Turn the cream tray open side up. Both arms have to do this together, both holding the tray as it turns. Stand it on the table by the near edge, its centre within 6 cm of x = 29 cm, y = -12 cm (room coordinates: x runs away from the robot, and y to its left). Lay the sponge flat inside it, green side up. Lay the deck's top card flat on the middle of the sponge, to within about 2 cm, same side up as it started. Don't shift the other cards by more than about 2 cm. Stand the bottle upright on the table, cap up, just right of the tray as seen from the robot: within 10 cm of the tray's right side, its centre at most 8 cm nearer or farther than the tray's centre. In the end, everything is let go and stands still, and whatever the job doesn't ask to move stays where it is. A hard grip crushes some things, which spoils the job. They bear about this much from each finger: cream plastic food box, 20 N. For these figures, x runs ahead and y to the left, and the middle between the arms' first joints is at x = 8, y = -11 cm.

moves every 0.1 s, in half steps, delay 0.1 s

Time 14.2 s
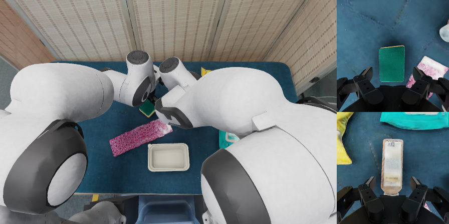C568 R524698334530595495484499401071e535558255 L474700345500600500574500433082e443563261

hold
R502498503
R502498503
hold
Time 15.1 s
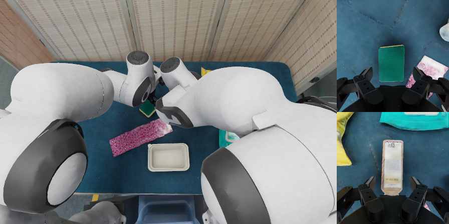C568 R526699334530595494483499401071e535559256 L474701344500600500574500433082e443563262

R533552498502504499500 L497542504
R526554497 L497538504
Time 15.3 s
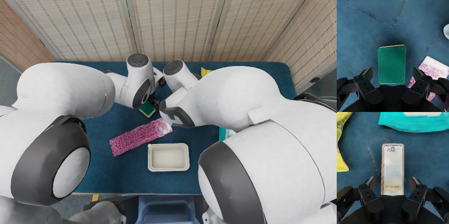C568 R529703334531595494482500402071e535560259 L474705344500600499574500433082e443565264

R518546499 L498526505
R507526501 L500512504
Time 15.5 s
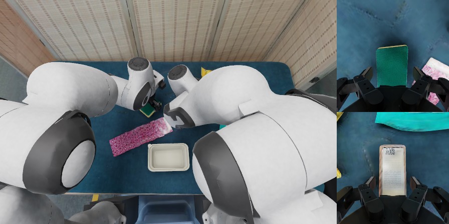C568 R532709334531595494481500402071e533562262 L473709344500600500574499433082e443567266

R504512500 L501506502
R501502502500500500460 L501502502500500500477
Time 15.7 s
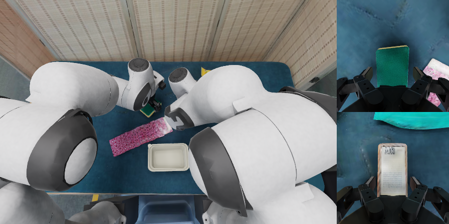C568 R532712333531595494481500402071e532564263 L474710345500600500574500433082e444567267

R500500500500500500460 L499500503500500500477
R500500500500500500460 L499500503500500500480
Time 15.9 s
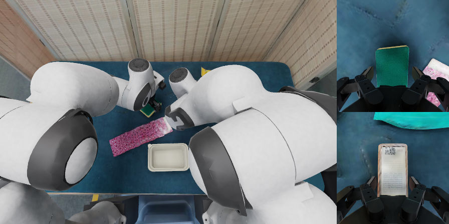C568 R533712333531595494481500402067e532564263 L474711345500600499574499433079e444567267

R500500500500500500468 L498500501500500500489
R500500500500500500476
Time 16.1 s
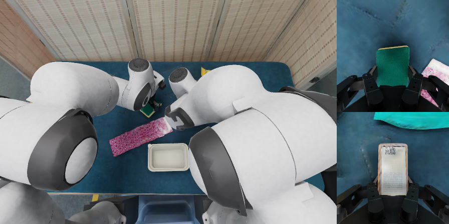C568 R533712333531595494481500402049e532564263 L474710345500600500574500433060e444567267

R500500500500500500477
R500500500500500500477
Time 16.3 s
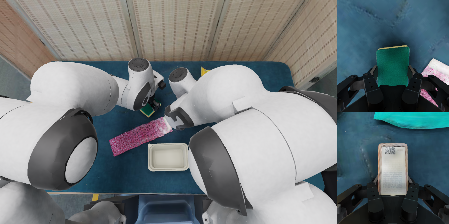C568 R533712333531595494481500402049e532564263 L473710345500600500574500433059e444567267

hold
R500490500 L500496500
R500480500 L500494500
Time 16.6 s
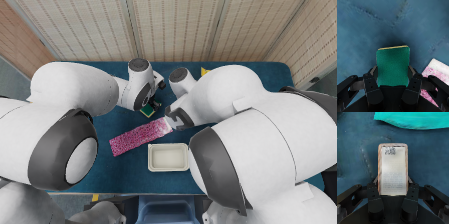C568 R533712333531595494481500402049e533564263 L473710345500600500574500433059e444567267

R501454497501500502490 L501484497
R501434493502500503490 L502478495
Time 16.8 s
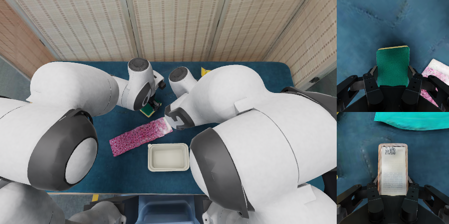C568 R533711333531595494481500402049e533563263 L473710345500600500574500433059e444567267

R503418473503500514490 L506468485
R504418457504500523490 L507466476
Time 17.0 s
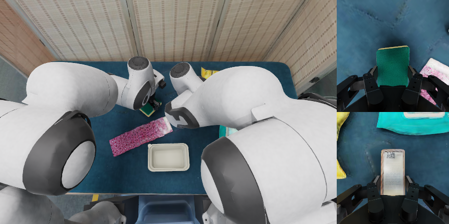C568 R532702333528596495481500402045e538558256 L474707345500600500574500433059e443566265

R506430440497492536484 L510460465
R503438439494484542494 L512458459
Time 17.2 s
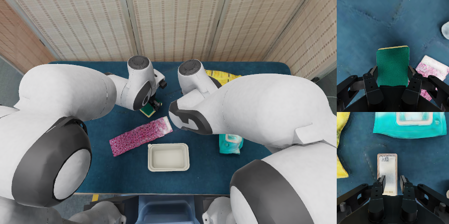C568 R533693328519598496482499402028e545553247 L475704342500600500574500433059e443563262

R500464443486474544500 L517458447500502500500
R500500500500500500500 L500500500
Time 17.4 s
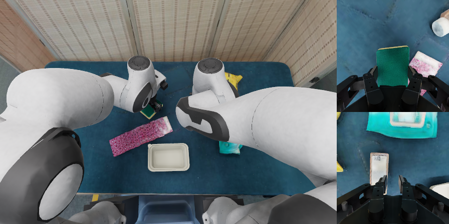C568 R533688322503600493491493401025e551550238 L476699338500600500574500432059e443560257

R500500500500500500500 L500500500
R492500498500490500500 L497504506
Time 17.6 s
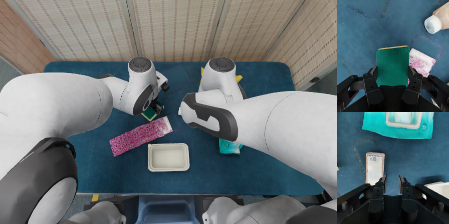C568 R534687321502600492492492401025e553550236 L477699337500600499573499432059e442559255

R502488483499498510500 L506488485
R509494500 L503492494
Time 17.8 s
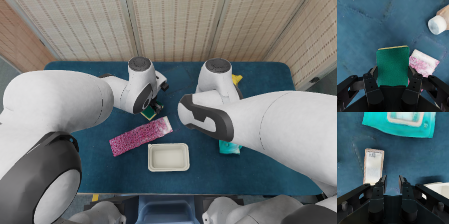C568 R533687320500600492494492401025e553550236 L477699337500600500573499432059e442560256

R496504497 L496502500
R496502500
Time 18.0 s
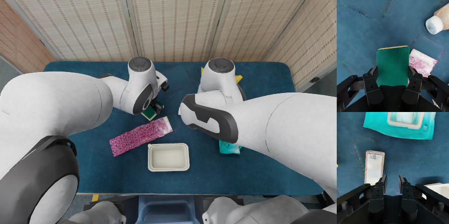C568 R534687320500600492494492400025e554550235 L477698336500600499573499432059e442559255

hold
hold
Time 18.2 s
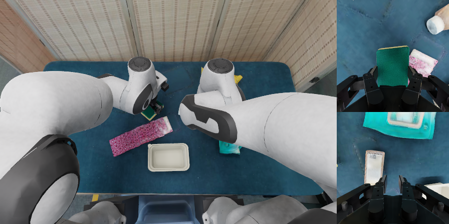C568 R533687320500600492494492400025e553550236 L477698337500600500574499432059e442559256

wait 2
R498506508500502496507
R496512518500504488507
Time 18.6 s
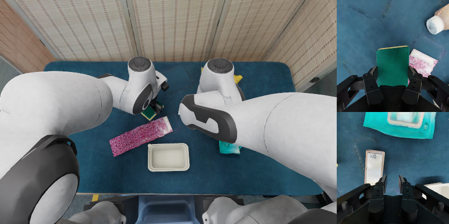C568 R533687320500600492494492400027e553550236 L477698336500600500573499432059e442559256

R492522534502508478519
R488528543503510473514
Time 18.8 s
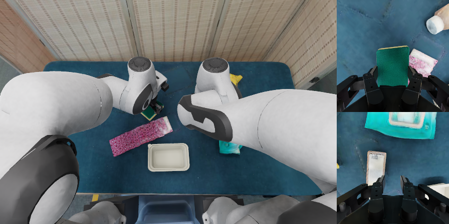C568 R533688322505600492491493401034e551551239 L477698336500600500573499432059e442559256

R487530546505510472526
R490528544503510473516
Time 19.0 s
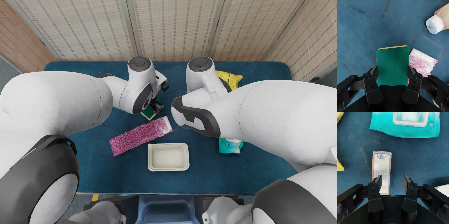C568 R531692327515599494487496401046e547552245 L477698336500600500573499432059e442559256

R495532537503508476524
R496538534503506480516
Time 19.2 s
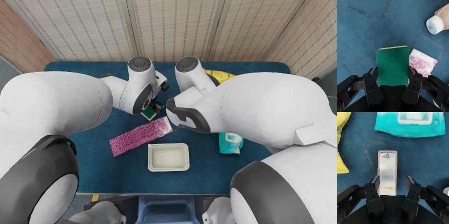C568 R530695331524597494483498401059e542555251 L477698336500600500573499432059e442559256

R504554516501504490507
R512562505
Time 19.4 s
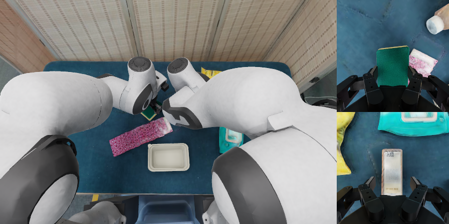C568 R530699333530595494481500402071e538558256 L477698336500600500573499432059e442559256

R518556499
R514546501
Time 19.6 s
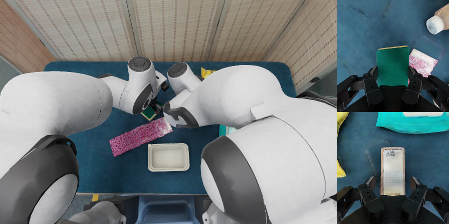C568 R532706333530595494480500402071e536561260 L477698336500600500573500432059e442559256

R507526501
R505514502
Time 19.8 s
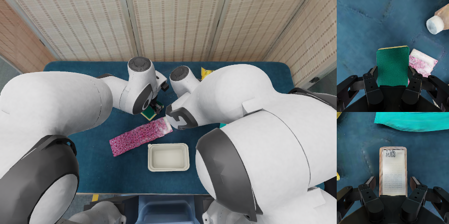C568 R533710333530595494480500402071e535562262 L477698336500600500573500432059e442559256

R503504501500500500460
R503502501500500500460
